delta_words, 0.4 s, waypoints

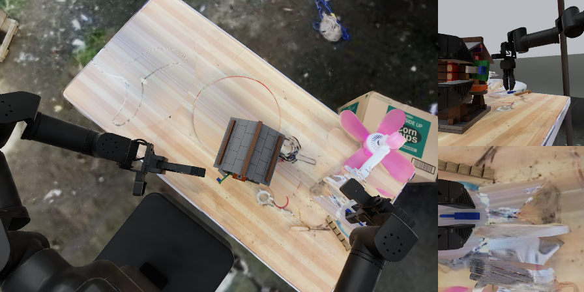R 470 951 -67, 7 99 -8, 74 0 68, 26. L -60 857 66, 99 -1 -17, 1 100 0, 28. Camera 985, 0 98 18, 100 0 0

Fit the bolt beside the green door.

R left 1 down 12 near 1 tipaway 0 open 1 L close 1
